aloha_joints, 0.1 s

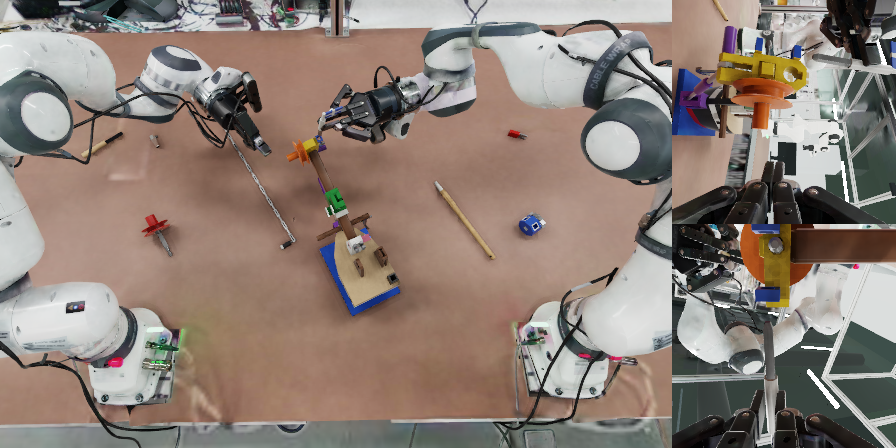R joints 15 36 18 -104 94 89 24, 402 37 327, -46 86 24, -88 -39 -28, 10. L joints 7 44 -24 -97 -50 77 47, 401 186 225, -75 -66 -1, 2 -4 100, 1. Camera -85 18 1042, 34 0 -94, -1 -100 -1
[0.128, 0.774, -0.422, -1.701, -0.867, 1.348, 0.823, 0.01, 0.268, 0.623, 0.311, -1.810, 1.635, 1.549, 0.416, 0.12]

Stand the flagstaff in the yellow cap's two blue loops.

[0.128, 0.774, -0.422, -1.701, -0.867, 1.348, 0.823, 0.00, 0.280, 0.644, 0.302, -1.794, 1.630, 1.559, 0.428, 0.00]
